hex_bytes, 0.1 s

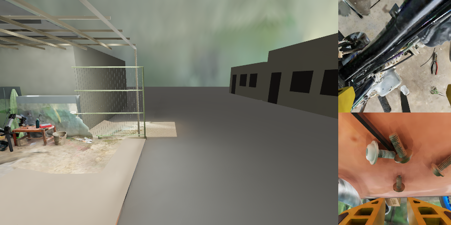R -3565 1137 3586, -46 88 11, -17 3 -99, 22. L -3995 868 2676, -38 90 21, 46 -1 89, 94. Camera 1173, 0 22 98, 100 0 0

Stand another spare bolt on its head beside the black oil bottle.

83E8108617CE81B818C57800800800800800800000
